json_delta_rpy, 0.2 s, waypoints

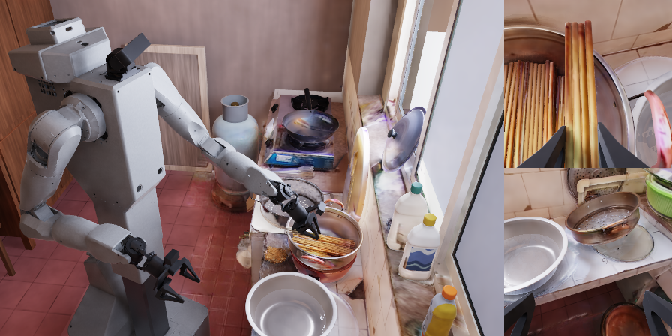R 451 -247 285, 93 1 -36, 2 -100 2, 89. L 705 205 243, 69 9 -72, 12 -99 -1, 25. Base. Head 18 54. Camera 1036 -971 1358, -37 74 -56, 89 45 0

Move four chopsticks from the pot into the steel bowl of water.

{"right": {"rotation": {"roll": 0.0, "pitch": -0.1, "yaw": 0.0}, "grip": 0.96}, "left": {"position": {"x": 1.4, "y": -39.8, "z": 7.1}, "rotation": {"roll": -0.3, "pitch": -0.5, "yaw": -0.6}, "grip": 0.23}, "base": {"forward": -0.1, "left": 0.2, "turn_left": 0.0}}
